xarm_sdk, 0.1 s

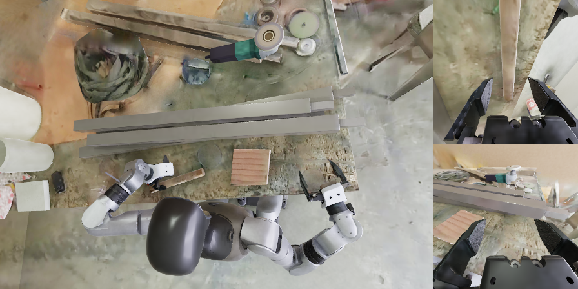R 166 -276 146, 88 38 -28, 39 -92 -3, 82. L 105 261 69, -24 -5 -97, -92 -30 25, 61. Camera 154 -205 857, 11 31 -94, 4 -95 -31
right.set_servo_cartesian([166.1, -275.9, 146.4, -174.1, -73.6, 17.5])
right.set_gripper_position(850)
left.set_servo_cartesian([105.0, 261.5, 68.7, 165.8, 1.4, -72.1])
left.set_gripper_position(628)

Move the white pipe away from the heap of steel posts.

left.set_servo_cartesian([102.8, 265.9, 68.7, 165.6, 2.2, -71.6])
left.set_gripper_position(619)
